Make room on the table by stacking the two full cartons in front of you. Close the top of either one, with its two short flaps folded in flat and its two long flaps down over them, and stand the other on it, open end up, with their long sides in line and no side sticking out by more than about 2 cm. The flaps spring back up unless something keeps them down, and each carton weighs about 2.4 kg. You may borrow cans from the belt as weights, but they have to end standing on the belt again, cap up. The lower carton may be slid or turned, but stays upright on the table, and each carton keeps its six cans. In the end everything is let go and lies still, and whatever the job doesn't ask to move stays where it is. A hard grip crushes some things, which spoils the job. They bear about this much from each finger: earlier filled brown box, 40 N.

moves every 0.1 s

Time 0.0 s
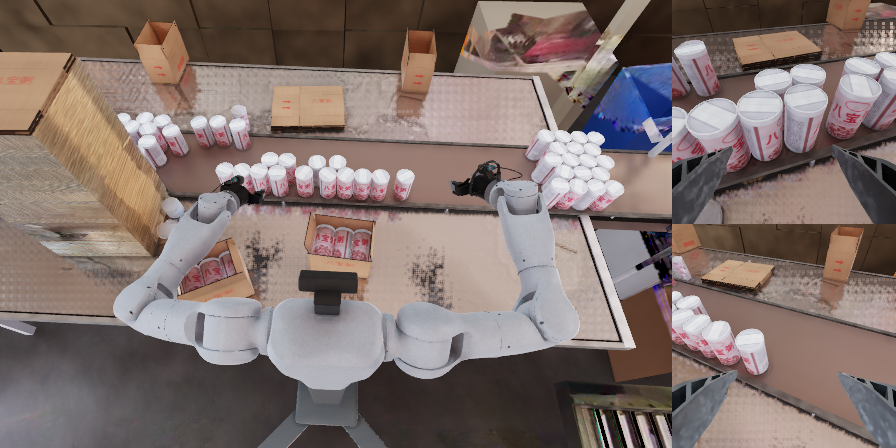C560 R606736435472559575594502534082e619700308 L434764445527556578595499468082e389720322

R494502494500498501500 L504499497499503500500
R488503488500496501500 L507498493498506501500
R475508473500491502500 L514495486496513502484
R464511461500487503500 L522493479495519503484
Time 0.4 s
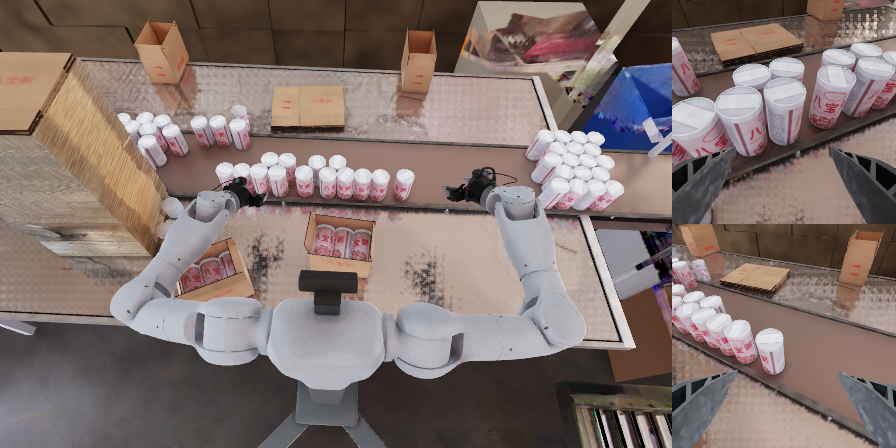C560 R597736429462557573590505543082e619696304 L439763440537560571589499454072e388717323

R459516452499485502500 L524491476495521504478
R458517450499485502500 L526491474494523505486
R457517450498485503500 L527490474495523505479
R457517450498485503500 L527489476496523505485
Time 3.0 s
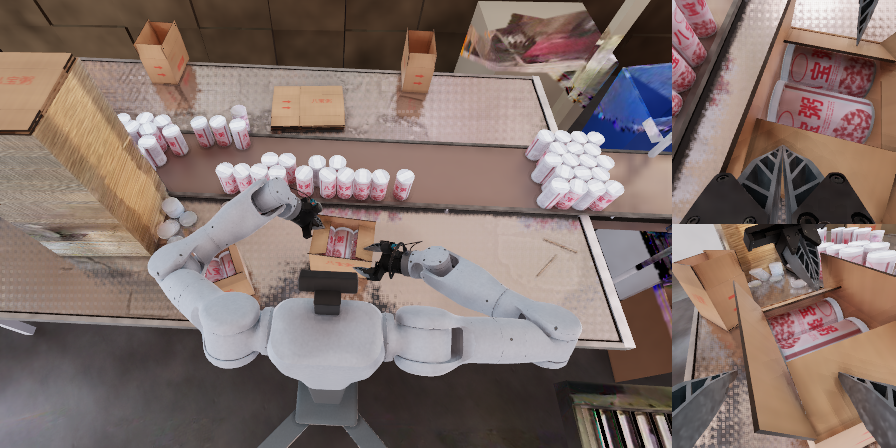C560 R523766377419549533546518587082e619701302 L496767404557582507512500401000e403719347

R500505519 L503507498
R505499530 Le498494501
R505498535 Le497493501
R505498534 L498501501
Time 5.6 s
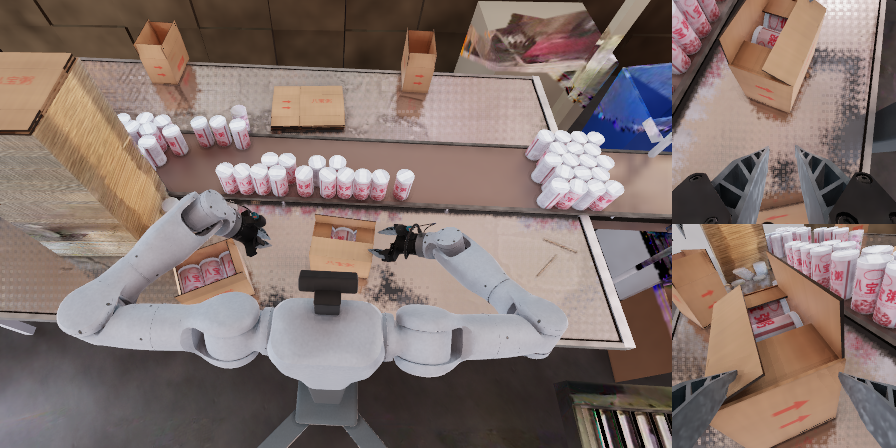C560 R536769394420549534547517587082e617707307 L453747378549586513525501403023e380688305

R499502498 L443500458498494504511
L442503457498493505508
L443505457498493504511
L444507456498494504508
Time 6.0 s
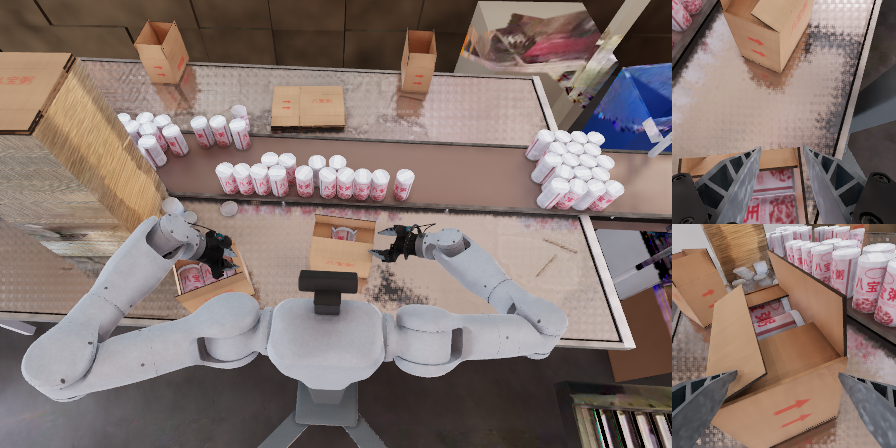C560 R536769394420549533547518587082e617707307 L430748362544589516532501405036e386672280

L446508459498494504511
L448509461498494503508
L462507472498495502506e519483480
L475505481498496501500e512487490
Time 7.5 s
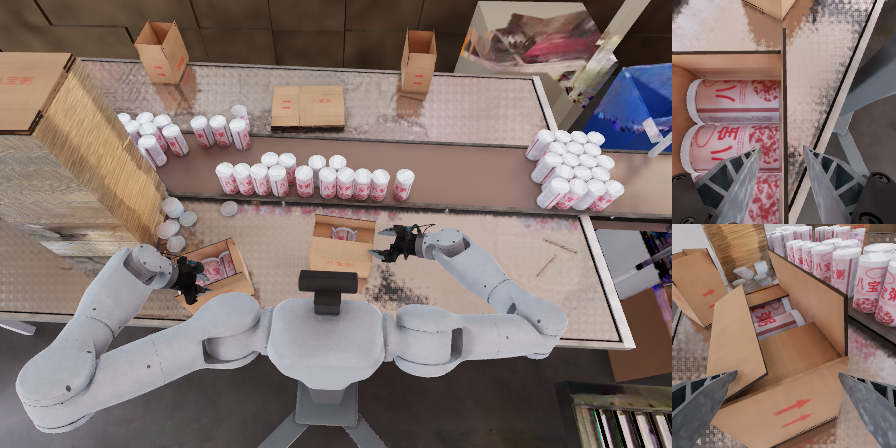C560 R536769394419549533546518587082e617707307 L412762351539591517539501408031e391666272

L506523502499501499485
L503512501500500500472
L502504500500500500479
L501500501500500500491
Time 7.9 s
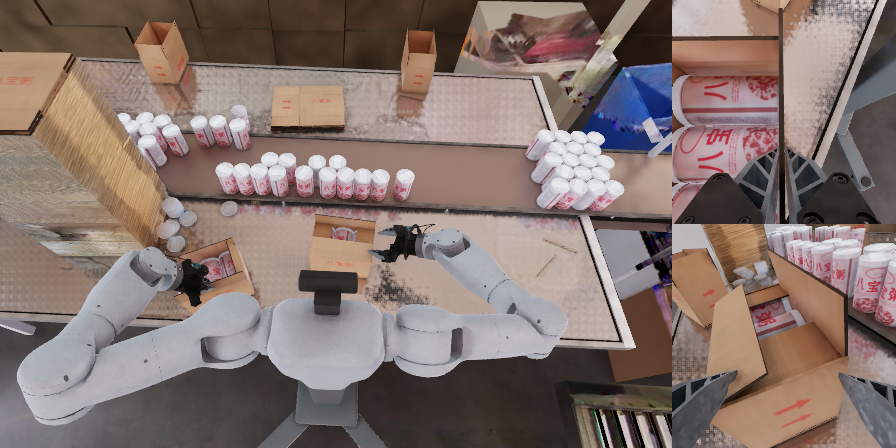C560 R536769394419549533546518587082e617707307 L412766352539591517539500408003e389668275

hold
hold
hold
L499495503
L498490506
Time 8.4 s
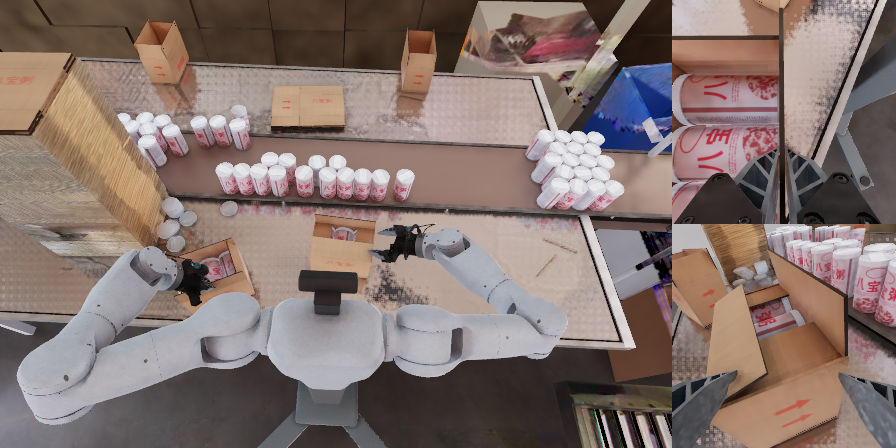C560 R536769394419549533546518587082e617707307 L412766352539591516539500408003e389668275

L495479513
L493471520
L489469529
L487472535
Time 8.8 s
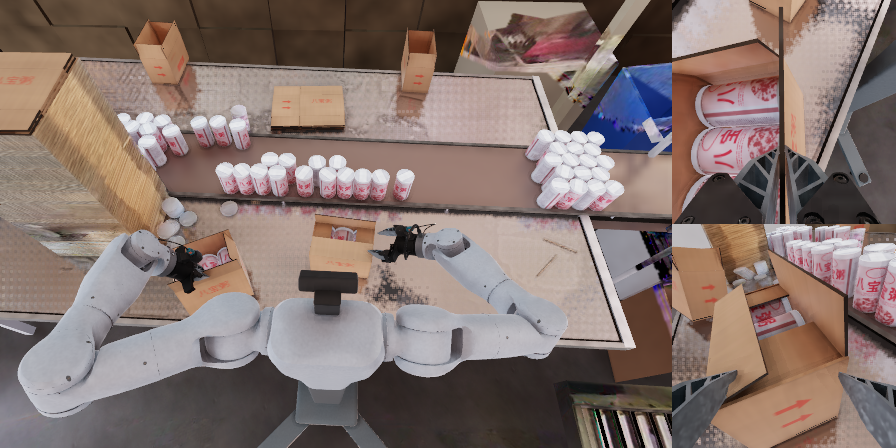C560 R536769394419549533546518587082e617707307 L408757359538591515539499408003e387670278

L492475537502501500497
L498476535502502499497
L512472539502505499497
L521467546503506499497
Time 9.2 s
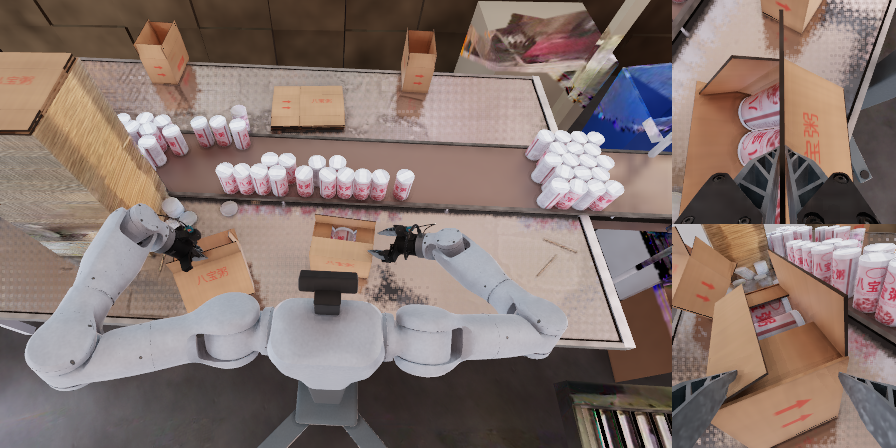C560 R536769394419549533546518587082e617707307 L410750371538592511536496407003e383675288

L528463552506507499497
L529462553507506500497
L500500500500500500497
L500500500500500500497
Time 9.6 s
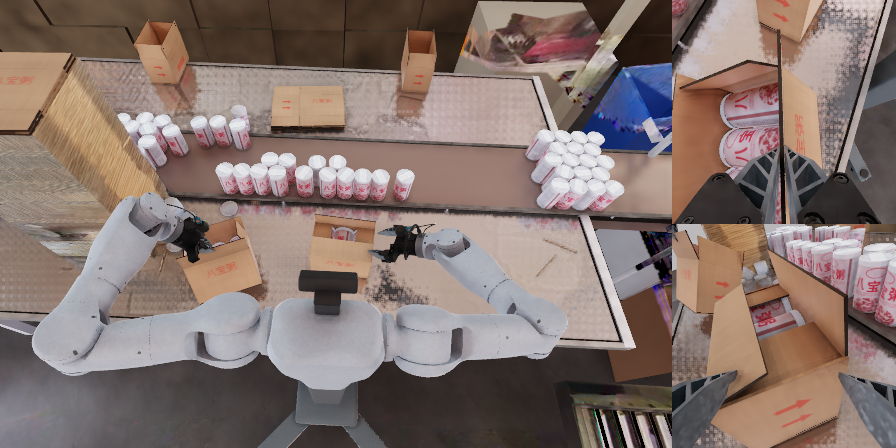C560 R536769394419549533546518587082e617707307 L413749375539592508533495406003e381679293

L497501504
L497501502
L498502498
L498502499
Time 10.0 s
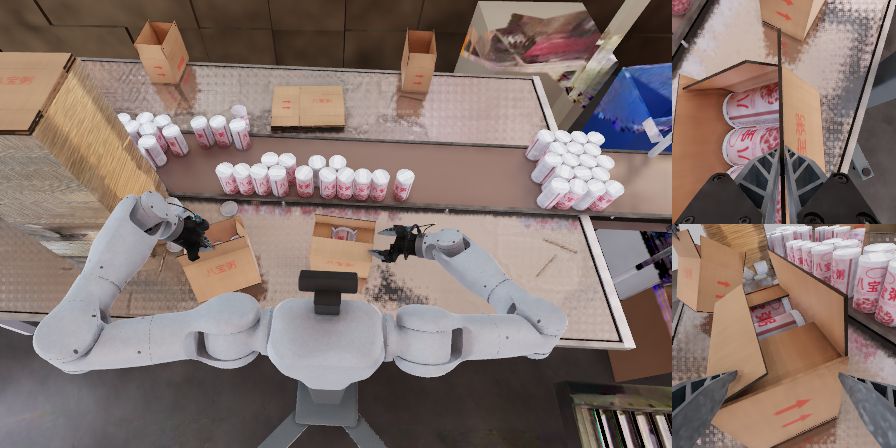C560 R536769394419549533546518587082e617707307 L413749376538592509533496406003e381679294

L498501499
L498501499
L500502494
L502503489
L505504480
L507506475
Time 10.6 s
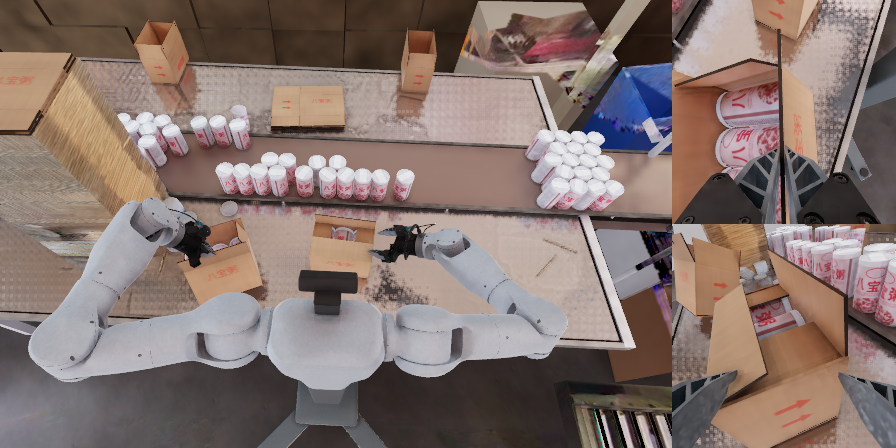C560 R536769394419549533546518587082e617707307 L415750370538592509533495406003e382676289

L509508472
L508508473
L508509474
L508510476
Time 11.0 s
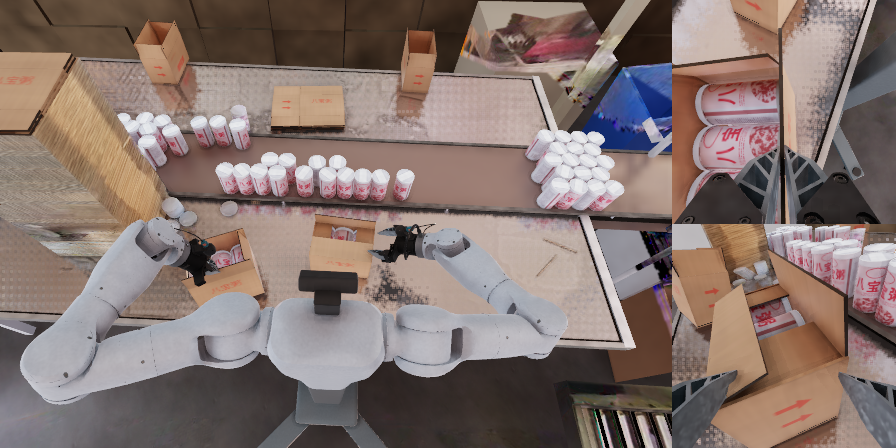C560 R536769394419549533546518587082e617707307 L418755358537592508533495406003e386671281

L507510479
L507510481
L506508485e508489491
L506507487e506491494
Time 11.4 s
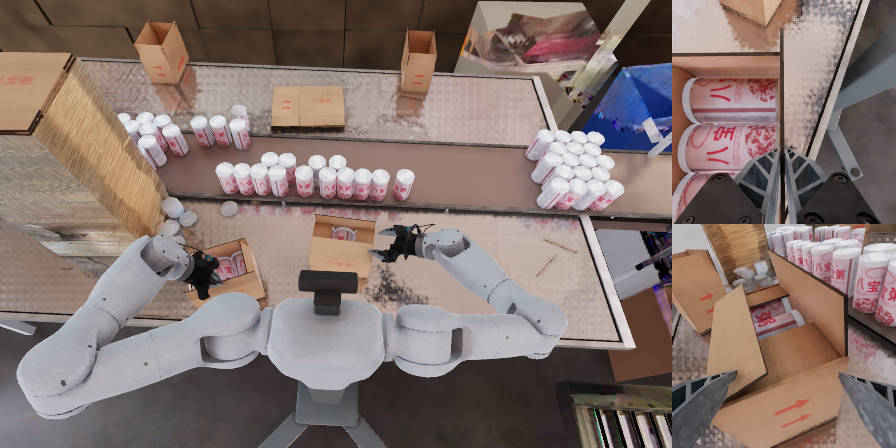C560 R536769394419549533546518587082e617707307 L421760351537593509533496406003e389667276

L505507489
L504506491
L503503495500500499514
L503502495499500499514
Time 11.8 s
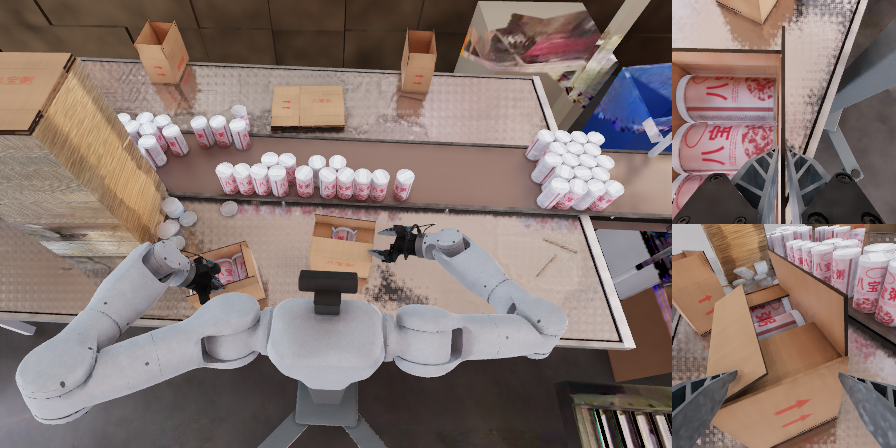C560 R536769394419549533546518587082e617707307 L421762349537592510534497406009e390666275

L503500497499500500510
hold
hold
hold
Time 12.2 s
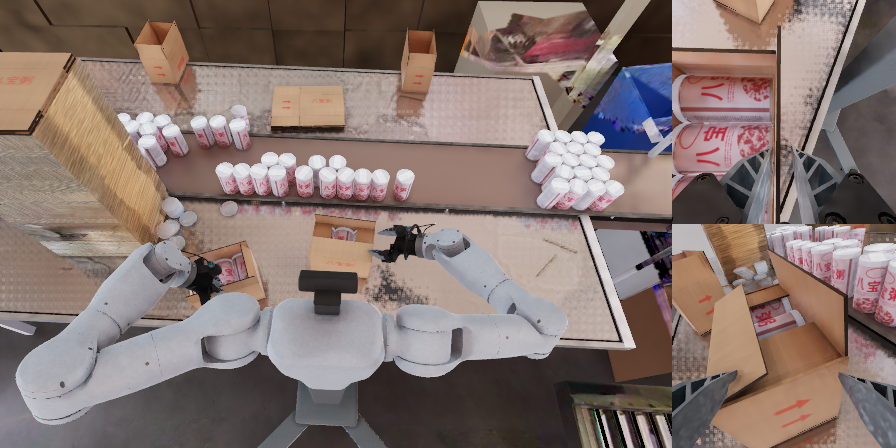C560 R536769394419549533546518587082e617707307 L422762349537593509534496406015e390666275

hold
L501505500501500499500
L502510500503499498500
L503514499503499498500
L503514499503499498500
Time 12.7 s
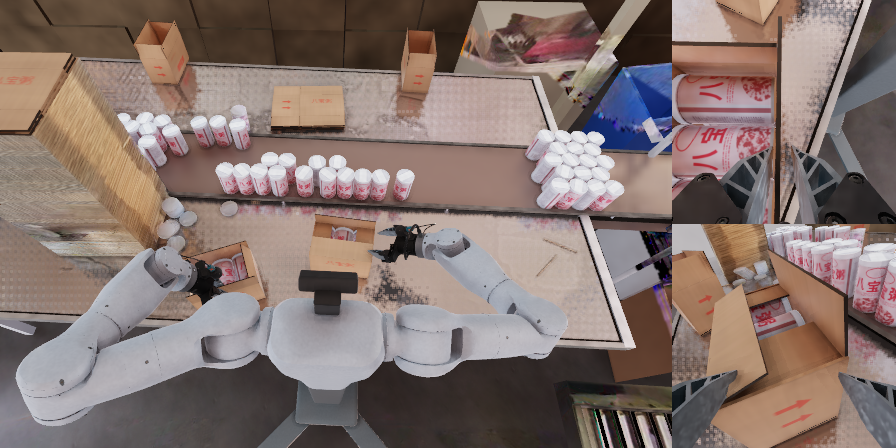C560 R536769394419549533546518587082e617707307 L422766349539591514535499406015e390666275

L503508499502500499485
L502503498500500500485
L502501498499500500494
L503501496
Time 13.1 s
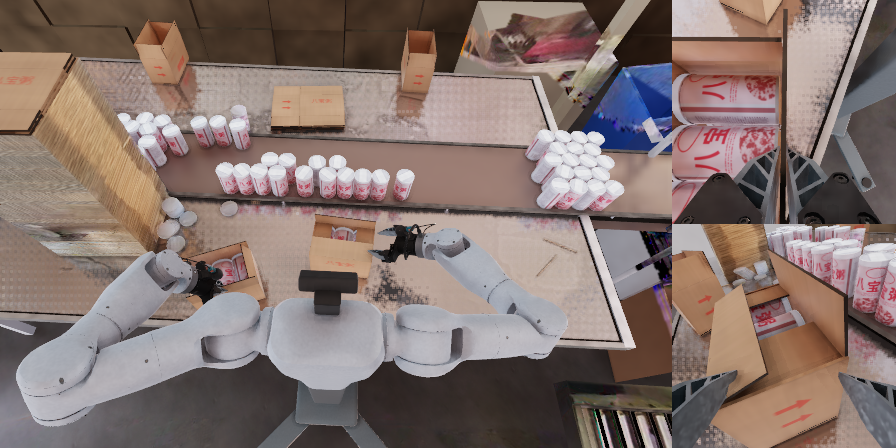C560 R536769394419549533546518587082e617707307 L422767350538591516535502406003e390666275

L503501496
L503501496
L503501496
L503501496
L503501497
L503501497
L503501496
L503501497
L503501497
L503501497
L503501497
L503501497
L503501497
L503501497
L503501497
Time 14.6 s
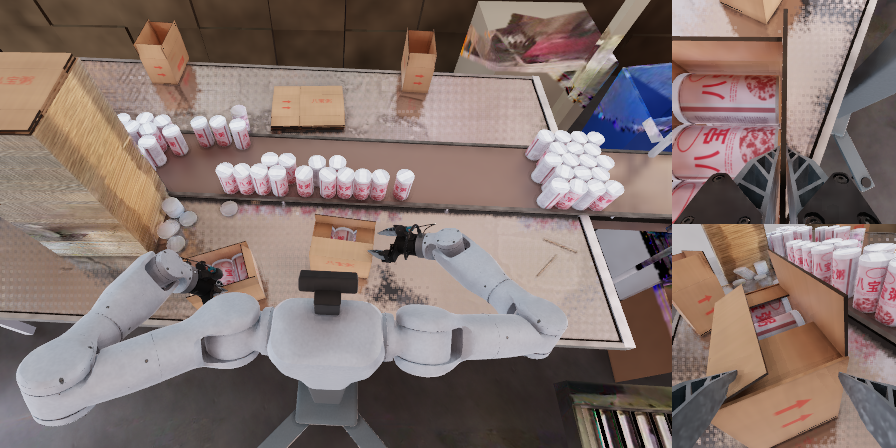C560 R536769394419549533546518587082e617707307 L422767350538591516535501406003e390666275

L502497499
L501493502499501498497
L498485509500502498497
L495478518502503499497
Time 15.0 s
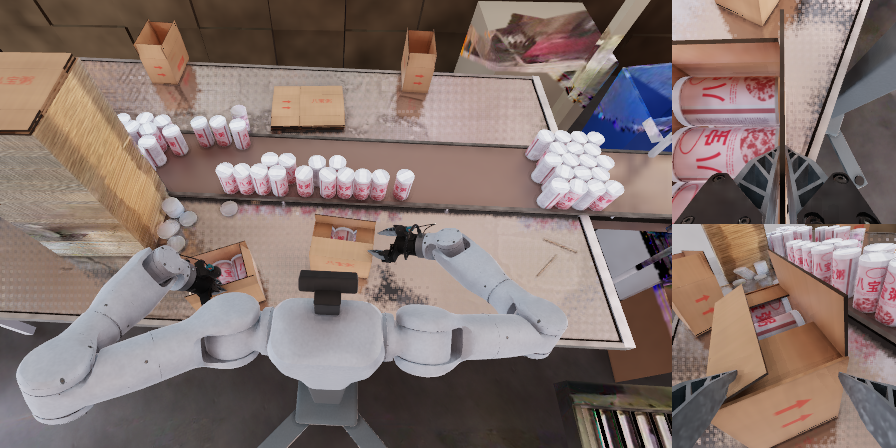C560 R536769394419549533546518587082e617707307 L421764350540591512534498406003e389667276

L493477525
L493478529
L492480533
L491482533
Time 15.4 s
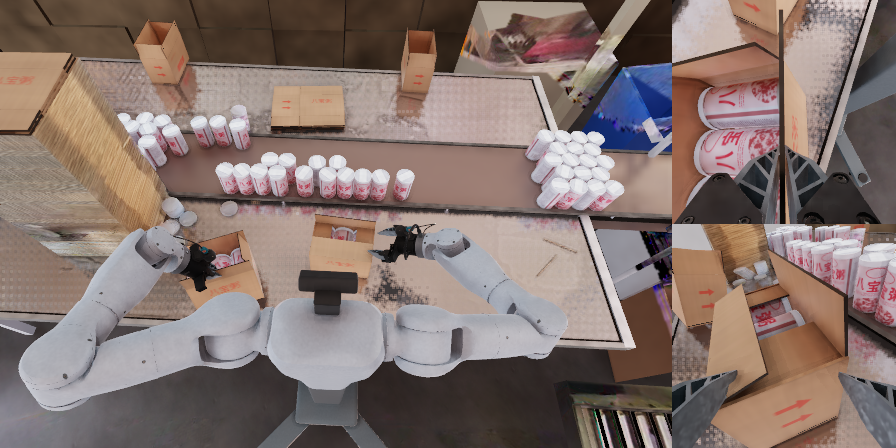C560 R536769394419549533546518587082e617707307 L418757359540591512533498406003e386670280

L492483532
L493483530
L495480524
L496477520
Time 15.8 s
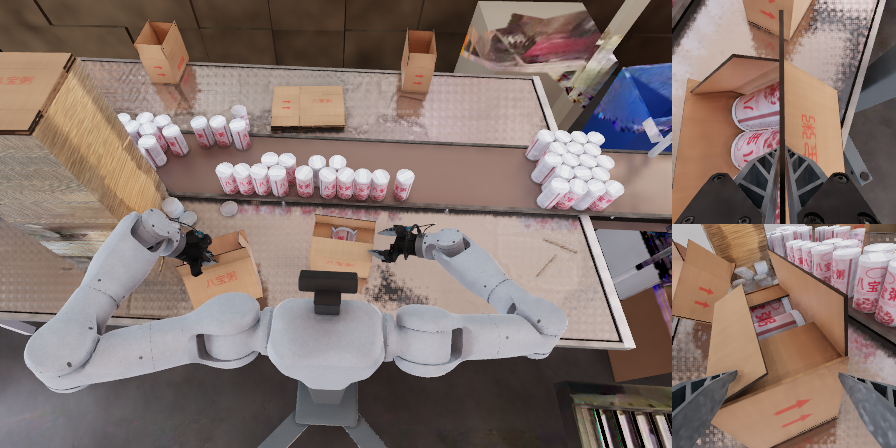C560 R536769394419549533546518587082e617707307 L416752367540591510532496405003e383674286

L497478517503500499497
L497481515503500500497
L498486511504500500497
L500490509504500500497
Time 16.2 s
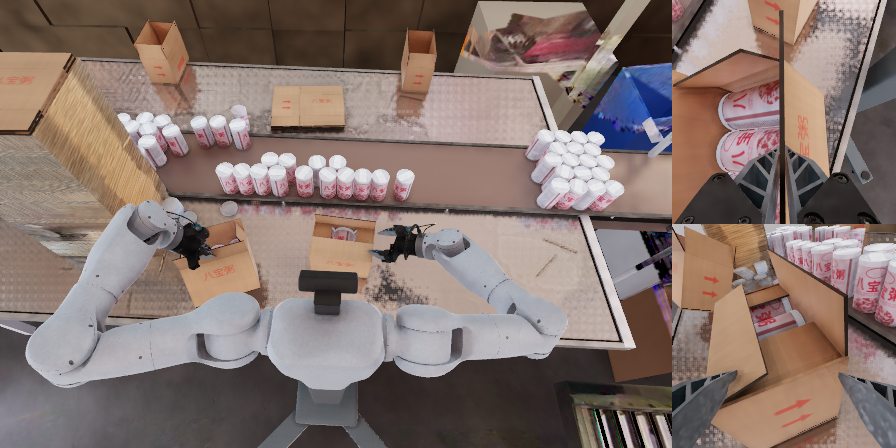C560 R536769394419549533546518587082e617707307 L415749370540591511532497405003e383675288

L501492506
L501492505
L501492505
L501492506
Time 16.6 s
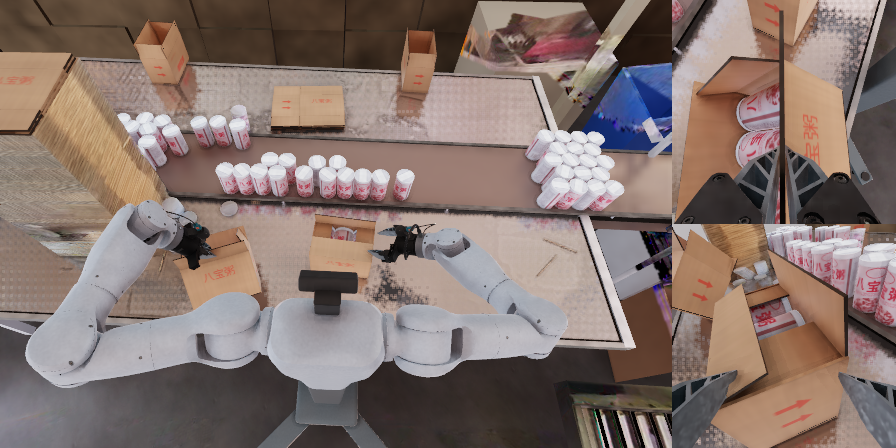C560 R536769394419549533546518587082e617707307 L415748370540591510532497405003e383675288

L500493506
L499494506
L499496504
L499497503
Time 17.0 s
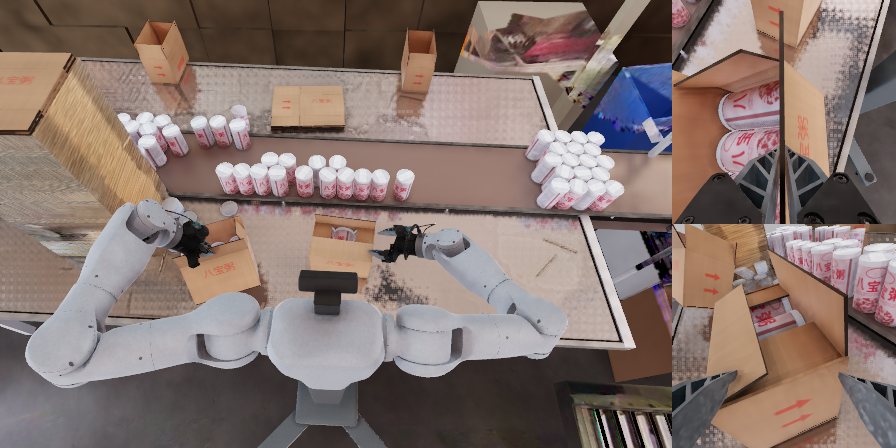C560 R536769394419549533546518587082e617707307 L415747371540591512532499405003e383675288

L500498501
hold
hold
hold
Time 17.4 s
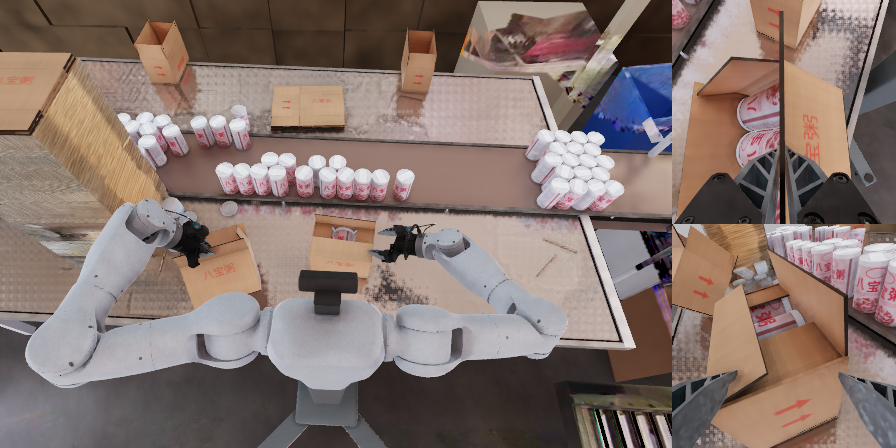C560 R536769394419549533546518587082e617707307 L415747371541591512532498405003e383675288

hold
hold
hold
hold
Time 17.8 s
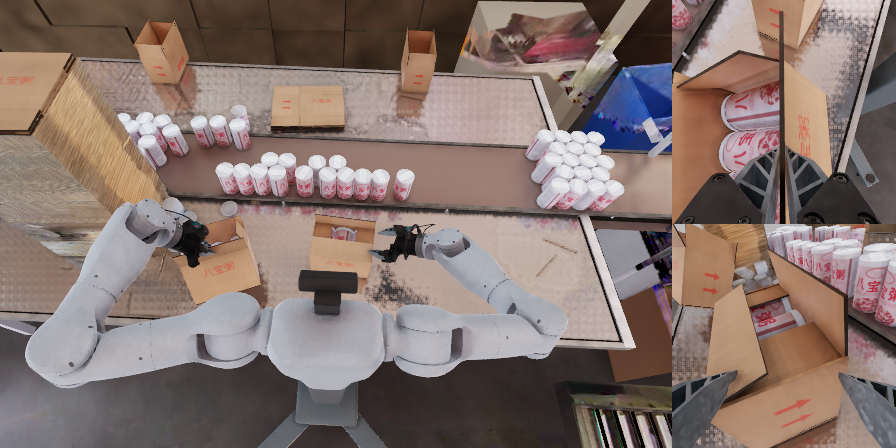C560 R536769394419549533546518587082e617707307 L415747371540591513532499405003e383675288

hold
hold
hold
hold
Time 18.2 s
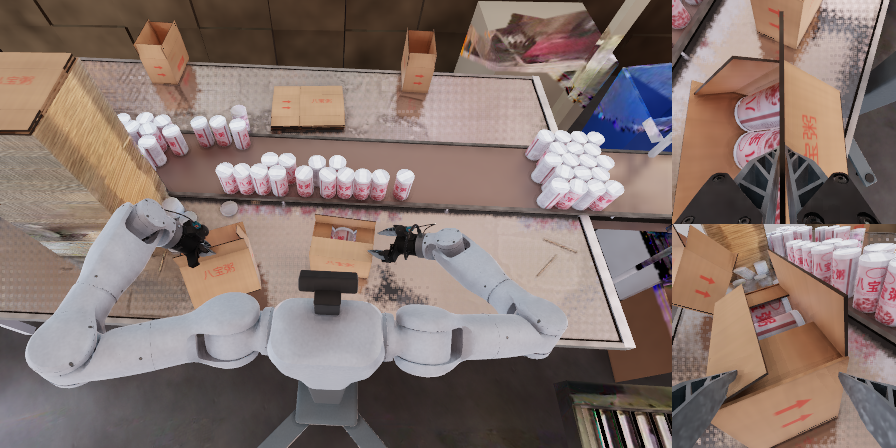C560 R536769394419549533546518587082e617707307 L415747371541591513532499405003e383675288

hold
hold
hold
hold
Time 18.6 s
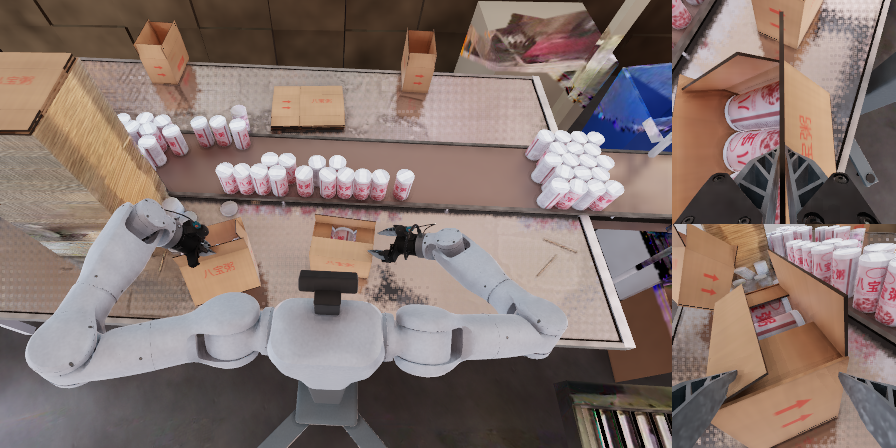C560 R536769394419549533546518587082e617707307 L415747371540591513532499405003e383675288

hold
hold
hold
hold
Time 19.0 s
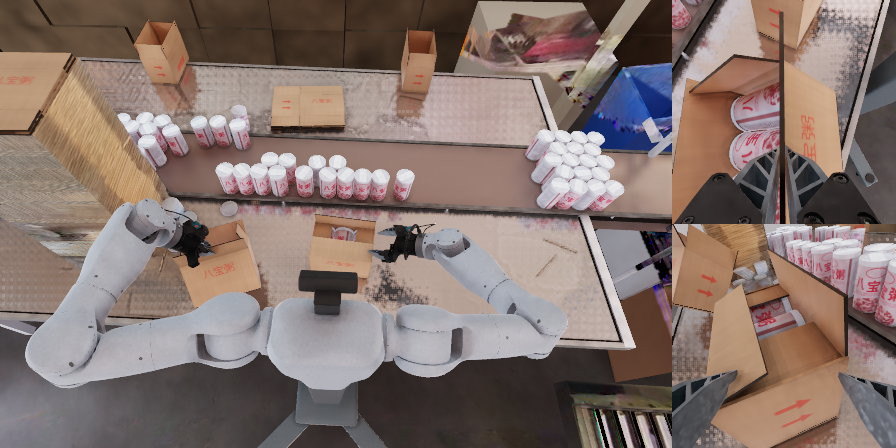C560 R536769394419549533546518587082e617707307 L415747371541591513532499405003e383675288

hold
hold
hold
hold
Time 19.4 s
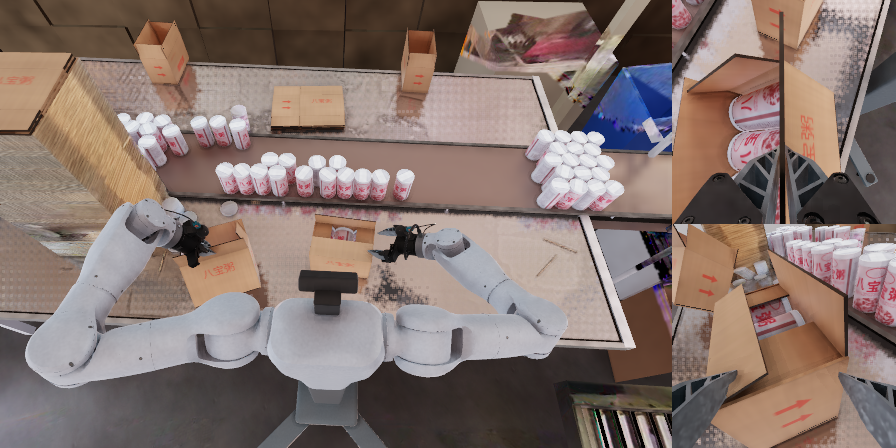C560 R536769394419549533546518587082e617707307 L415747371540591513532499405003e383675288

hold
hold
hold
hold
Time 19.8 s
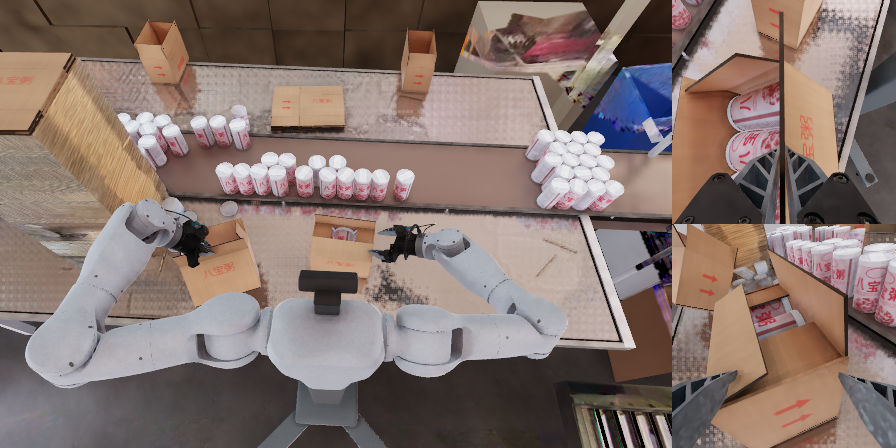C560 R536769394419549533546518587082e617707307 L415747371540591513532499405003e383675288

hold
hold
hold
hold
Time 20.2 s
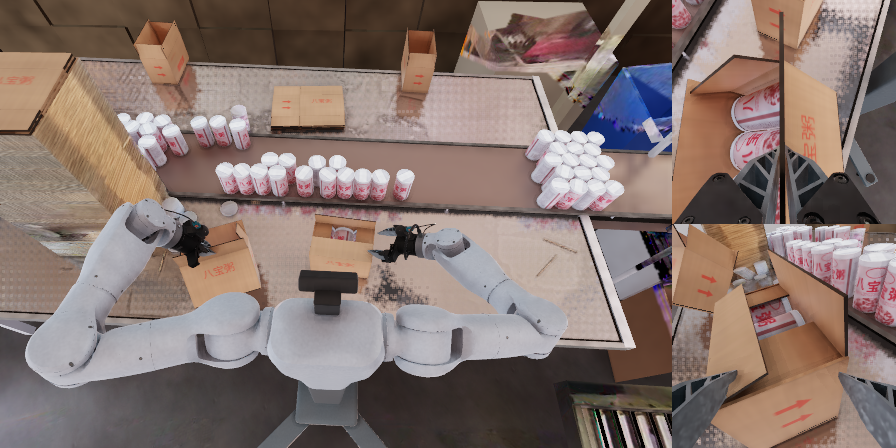C560 R536769394419549533546518587082e617707307 L415747371540591513532499405003e383675288

hold
hold
hold
hold
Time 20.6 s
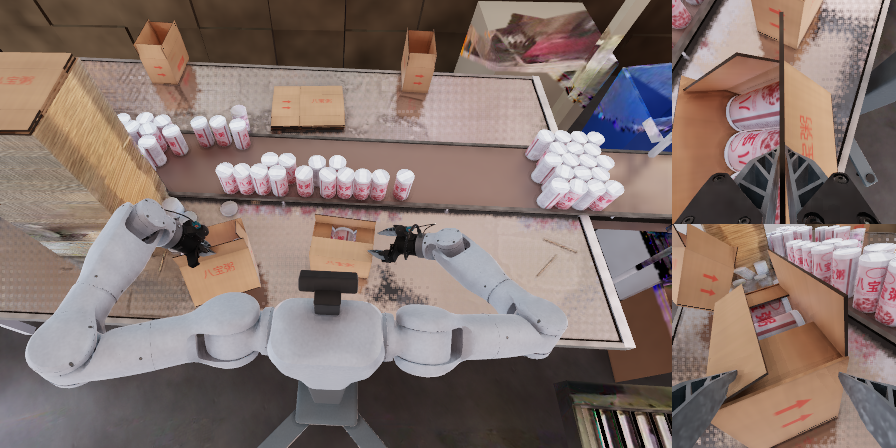C560 R536769394419549533546518587082e617707307 L415747371540591513532499405003e383675288

hold
hold
hold
hold
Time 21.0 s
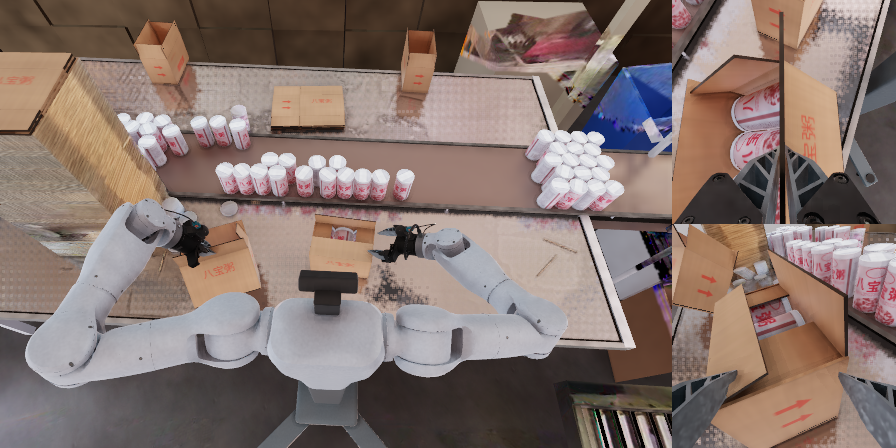C560 R536769394419549533546518587082e617707307 L415747371540591513532499405003e383675288

hold
hold
hold
hold
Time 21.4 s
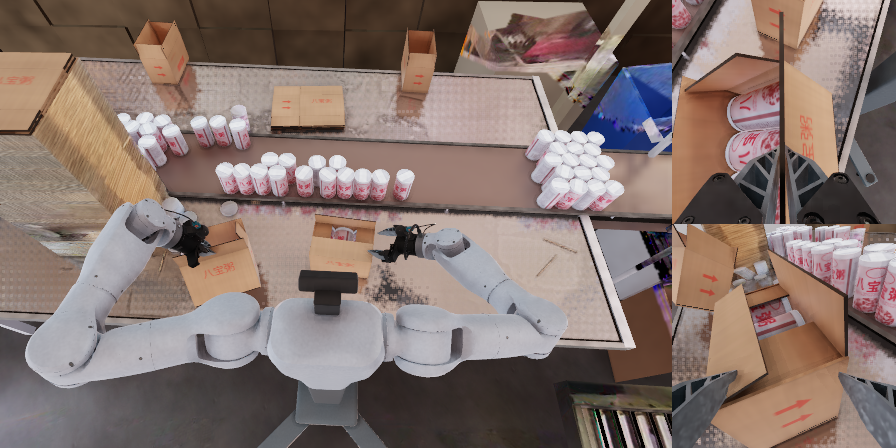C560 R536769394419549533546518587082e617707307 L415747371540591513532499405003e383675288

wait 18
L501498502
L502496504
L504492510502501501497
L506490514503501502497
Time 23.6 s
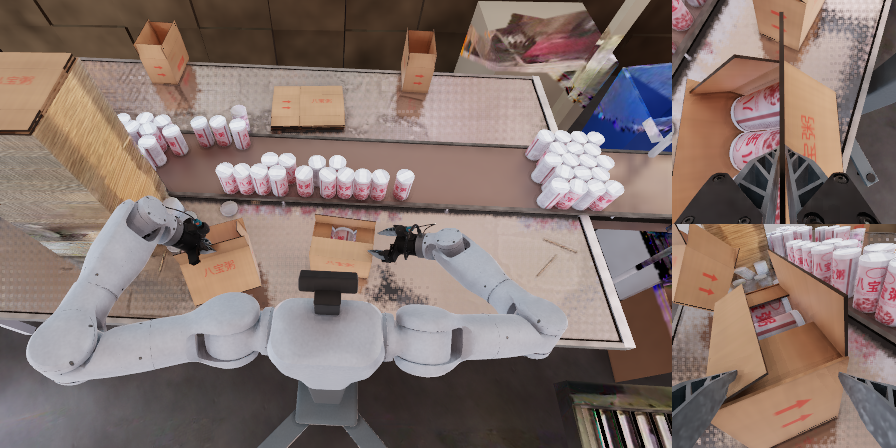C560 R536769394419549533546518587082e617707307 L416745373540591513532500405003e382676289

L511487520505502502497
L515484526506503502497
L520479533507504501497
L522476538508505501497
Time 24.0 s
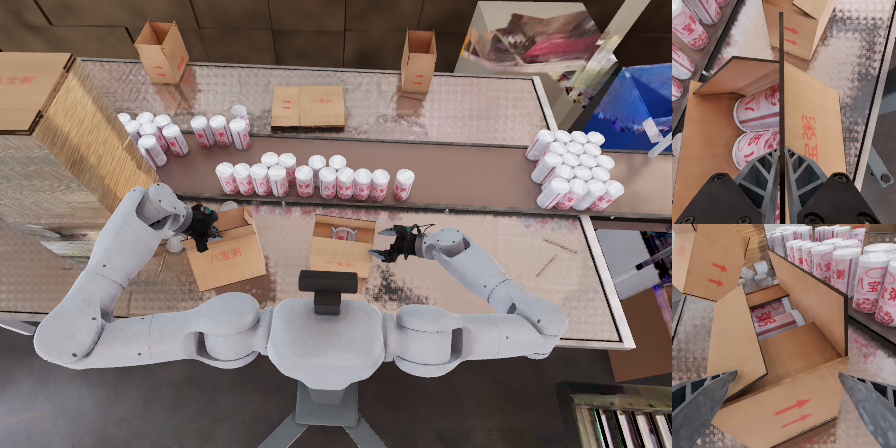C560 R536769394419549533546518587082e617707307 L421740383538591517528507404003e380681297

L524475540509505501497
L525474541509505501497
L525473542508505501497
L525472543508505501497
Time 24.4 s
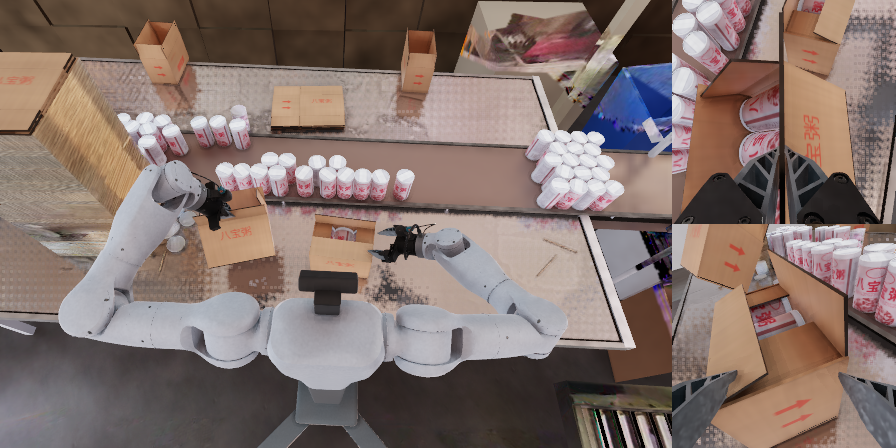C560 R536769394419549533546518587082e617707307 L430732397536591523522515404003e381691313

L527471543507505499497
L527470543506504499497
L528470543505504499497
L528471542504505500497
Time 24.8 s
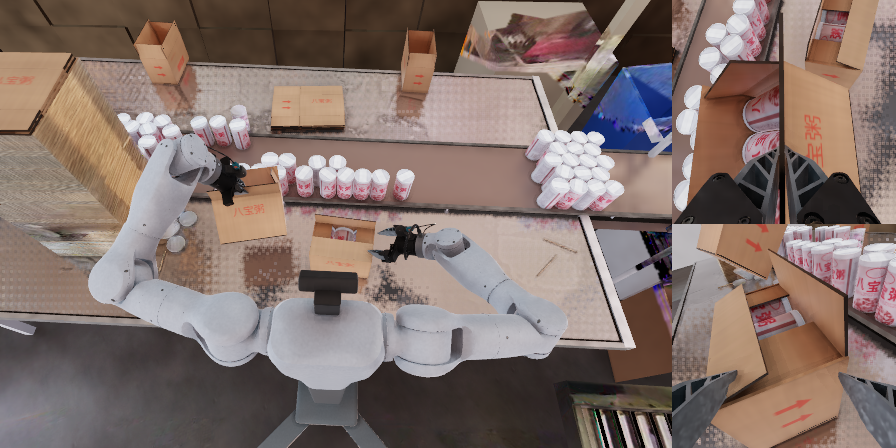C560 R536769394419549533546518587082e617707307 L440723412538589524516519403003e387695333

L530471540504505500497
L532472538504505500497
L539475535504506500497
L544477532503506500497
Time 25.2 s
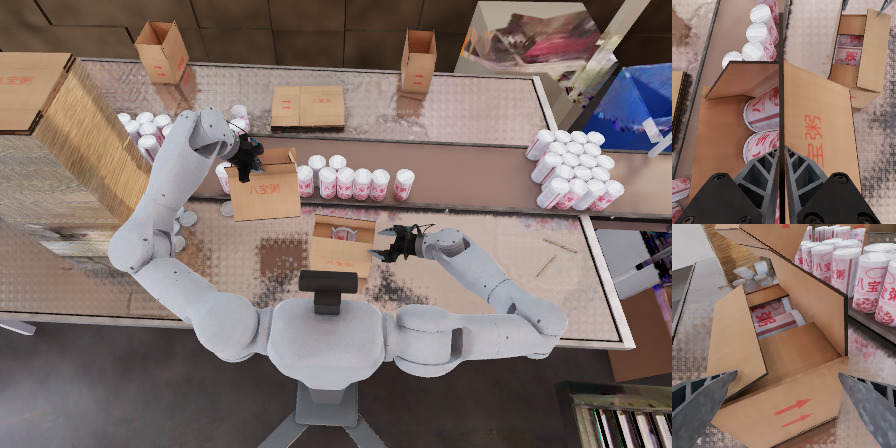C560 R536769394419549533546518587082e617707307 L453715426540589523509522403003e396688348

L549479527502506500497
L552481523501506500497e535474531
L558485517499506500497e538474529
L560488513498506501497
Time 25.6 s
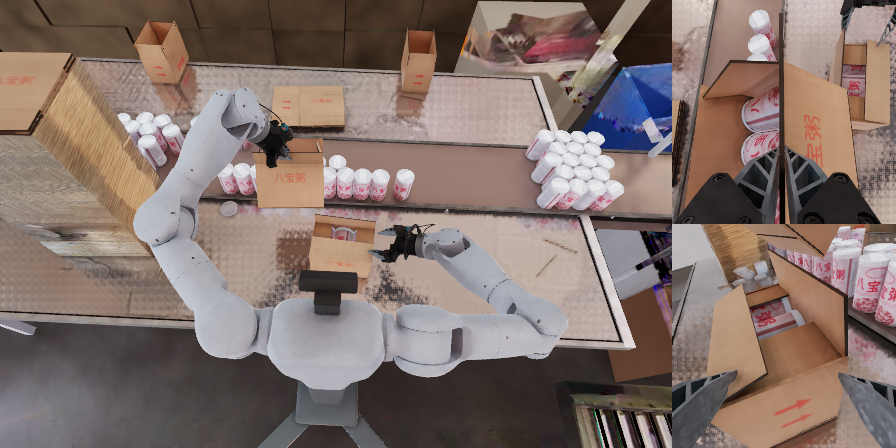C560 R536769394419549533546518587082e617707307 L474712433542589517500519402003e410681360

L562493507497506501497
L564496501496507500497
L564498496496507500497e542481516
L563500493496506500497e542480512
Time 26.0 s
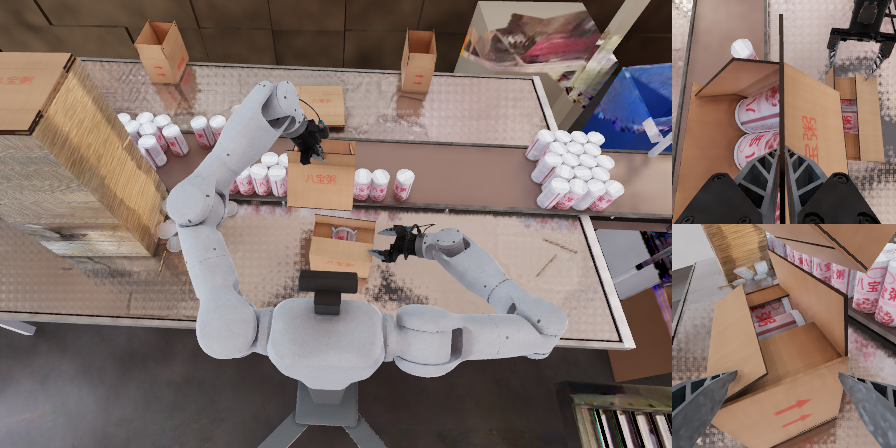C560 R536769394419549533546518587082e617707307 L498713432544590506491511401003e427677368

L553503488498505502497
L546507484498504502497
L533512477498504501497
L524516472498504500497
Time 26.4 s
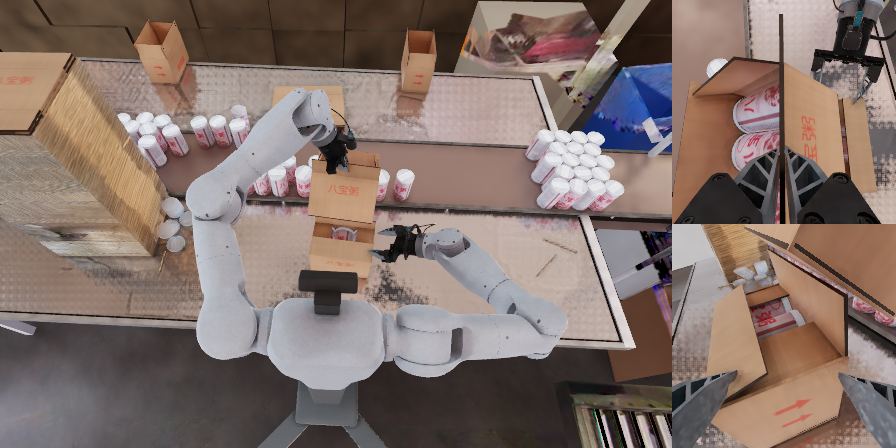C560 R536769394419549533546518587082e617707307 L514717423542591500485506401003e434676370

L509515468e482496494
L501512466499501500497e476493491
L493504462
L493497462500500501497
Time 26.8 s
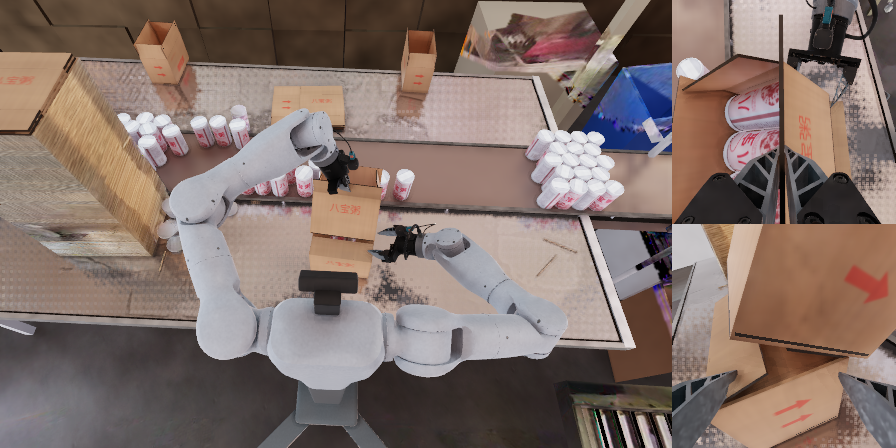C560 R536769394419549533546518587082e617707307 L514722409542591497485504401003e425675367

R506500499 L496496457498501500497
R512500497 L496496458e479491487
R523498495 L497500460499501500497e481491487
R531496494 L494504462
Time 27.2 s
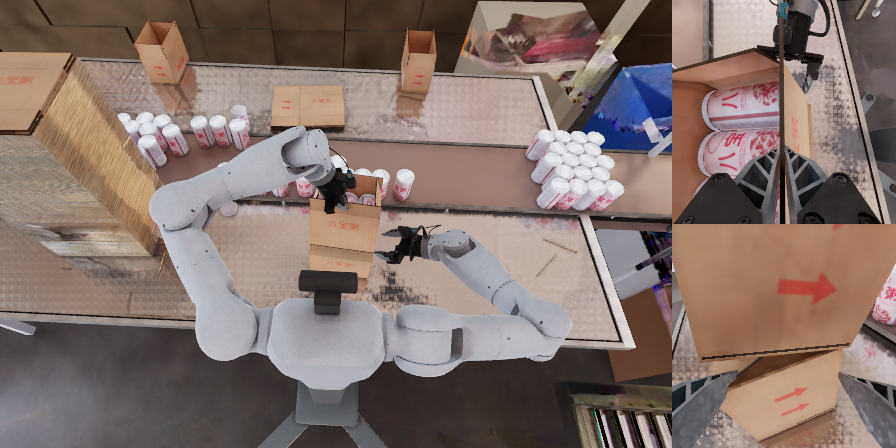C560 R541768392419549532546518587082e618704305 L512722393542591495485502401003e417674363

R533494495 L495509466499501501497
R529492496 L496512466
R521493497 L498515471e489500493
R516495498 L498517475e491497493
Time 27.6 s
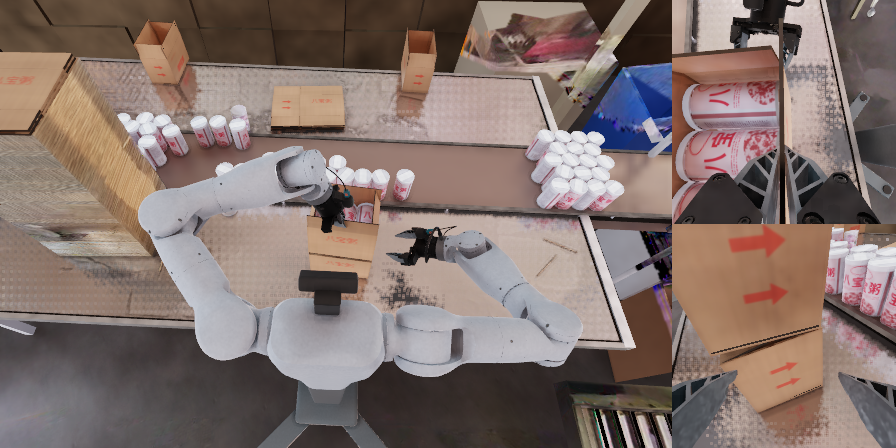C560 R551766389419549533546518587082e619699302 L511727382543590494485501401003e411676360

R508496499 L497516484
R505497500 L498514489499501501498
R502498500 L499509494
L499505498e501494499
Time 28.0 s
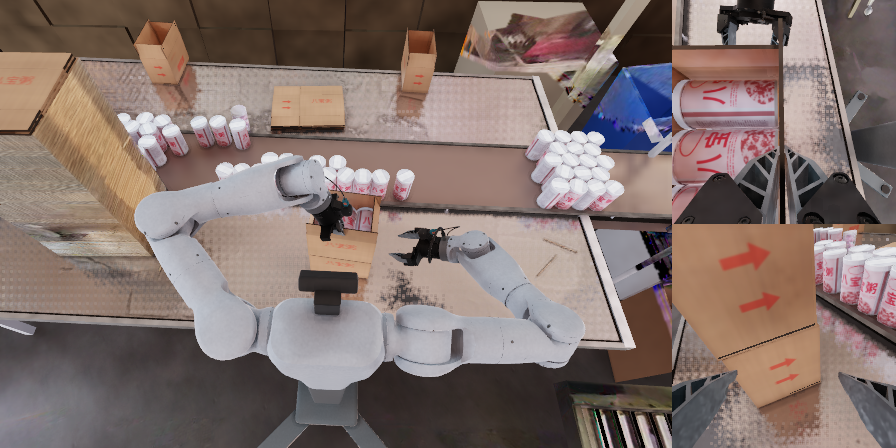C560 R552766389419549533546518587082e619698301 L510729378543590493485500401003e410677359

L499505499e502493499
L499505499
L499505499
L499505499
L499504499
L499504499
L499504499
L499504499
L499503499
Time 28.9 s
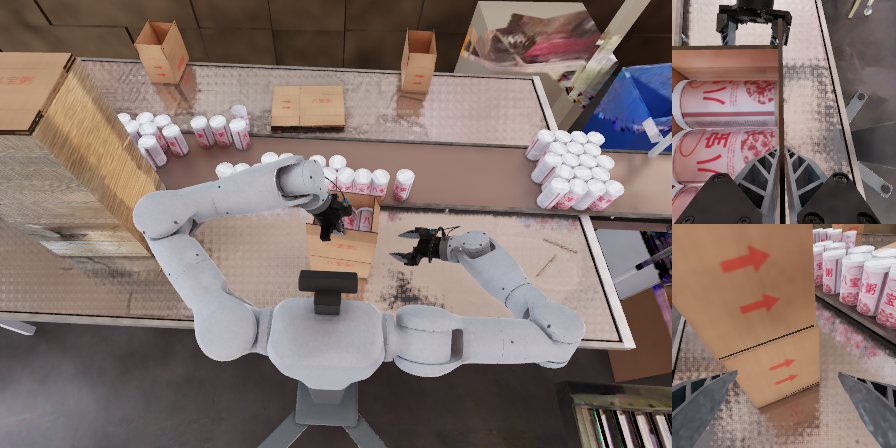C560 R552765389419549533546518587082e620698301 L510730378543590493484500401003e410675359

L499503499
L499503499
L499503499
L499503499
L499503499
L499503499
L499503499500500501515
L499503499500500501515
L499502500499500501512
hold
